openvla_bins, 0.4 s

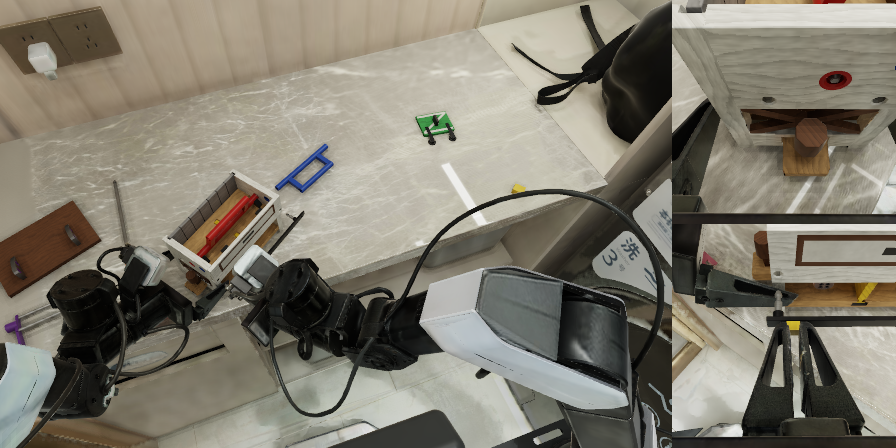R -128 98 641, -72 -14 68, 56 -71 43, 8. L -220 73 698, 51 -47 72, 83 48 -28, 101. Camera 675, 0 -52 -85

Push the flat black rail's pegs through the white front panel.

128 128 128 128 128 127 0 126 127 127 129 127 128 123
